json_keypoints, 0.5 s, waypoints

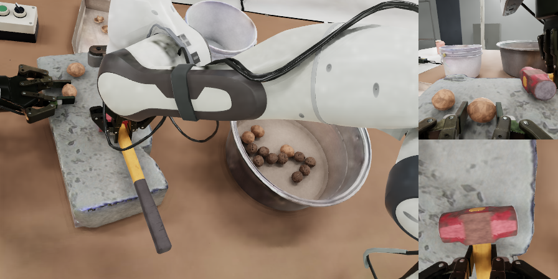R 415 -39 124, -12 1 -99, 21 -98 -3, 25. L 529 79 113, 23 -96 -16, -97 -23 0, 40. Camera -18 11 847, 49 -28 -83, -12 -96 25
{"right": {"points": [428.8, -39.6, 243.1, 410.2, -16.9, 124.6, 419.7, -61.1, 123.3]}, "left": {"points": [500.7, 194.5, 132.3, 499.2, 72.2, 113.4, 557.9, 86.4, 113.4]}}

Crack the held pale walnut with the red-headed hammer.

{"right": {"points": [437.9, -39.6, 236.4, 430.8, -30.5, 116.6, 435.3, -50.0, 116.5]}, "left": {"points": [503.4, 193.5, 126.8, 522.2, 76.4, 105.6, 541.9, 81.4, 105.6]}}
